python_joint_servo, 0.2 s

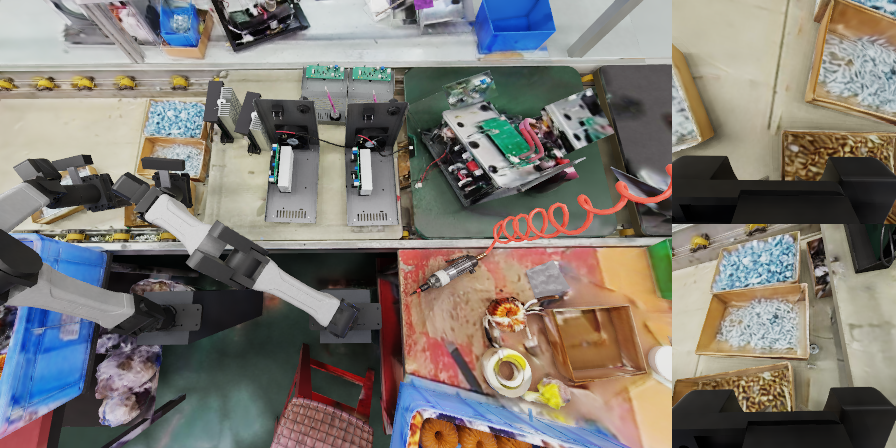R joints 58 149 128 -36 27 54, 355 246 66, 64 19 -75, 2 -97 -23, 32. L joints 34 114 70 -27 17 22, 334 440 50, 41 -7 -91, 15 -98 14, 31. Camera 82 -227 853, 23 0 -97, -1 -100 0
right.servo_j([1.017, 2.606, 2.241, -0.627, 0.465, 0.946])
right.gripper.move(0.032)
left.servo_j([0.600, 1.990, 1.221, -0.480, 0.298, 0.380])
left.gripper.move(0.031)

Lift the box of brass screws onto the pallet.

right.servo_j([1.026, 2.639, 2.209, -0.602, 0.482, 0.946])
left.servo_j([0.596, 2.001, 1.196, -0.448, 0.296, 0.377])
left.gripper.move(0.032)
